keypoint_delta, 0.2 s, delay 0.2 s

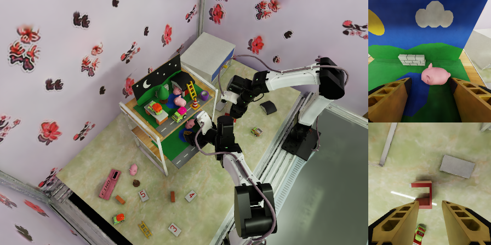R 239 954 641, -25 97 8, 32 1 95, 40. L 33 847 490, -68 39 62, 68 2 74, 71. Camera 1024, 0 86 52, 100 0 0

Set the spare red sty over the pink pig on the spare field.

R500500500 L507474444504485510497494505
